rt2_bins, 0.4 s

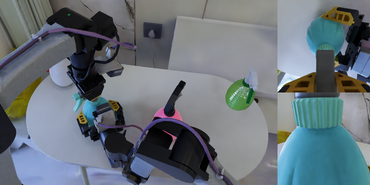R 300 135 65, 87 49 1, 49 -87 -1, 83. L 291 139 178, -1 3 -100, -76 -64 -1, 16. Camera -107 -22 819, 53 3 -85, 6 -100 0

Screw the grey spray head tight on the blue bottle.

0 128 128 128 128 128 128 56 129 128 128 126 128 74 255
